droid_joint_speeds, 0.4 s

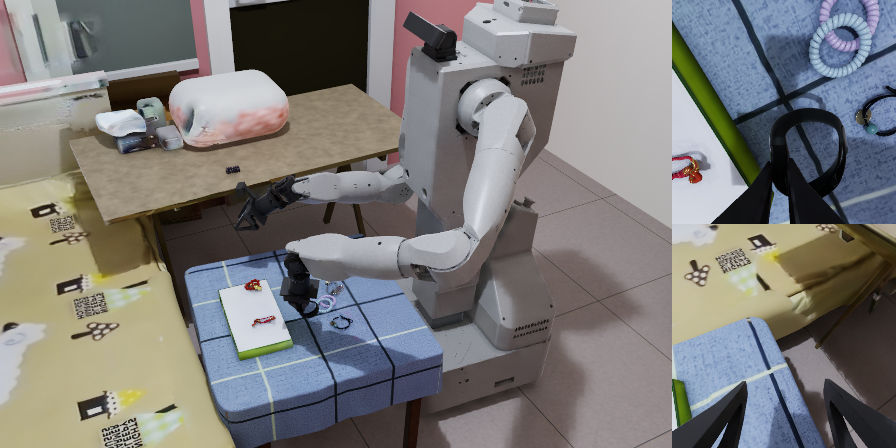R joints -6 -3 12 102 -36 -44 -55, 634 -210 164, 71 -34 -61, -43 -90 -1, 58. L joints 61 45 -89 -90 -5 17 66, 550 145 77, -6 -16 -99, -89 45 -1, 12. Camera 948 1490 1322, -29 -77 -56, -94 35 0

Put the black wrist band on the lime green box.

[0.00, 0.00, 0.00, 0.00, 0.00, 0.00, 0.00, 0.35, 0.09, -0.09, -0.05, 0.22, -0.08, -0.54, 0.11, 1.00]
